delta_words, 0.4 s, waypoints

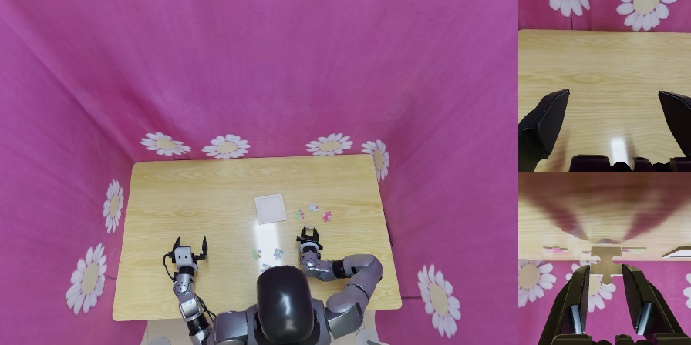R 175 1119 248, 13 56 82, -99 0 15, 28. L -242 1051 197, 1 31 95, 100 -2 0, 82. Camera 1151, -1 92 39, 100 1 0

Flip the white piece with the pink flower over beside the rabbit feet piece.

R up 1 away 1 tipaway 1 close 10 L right 0
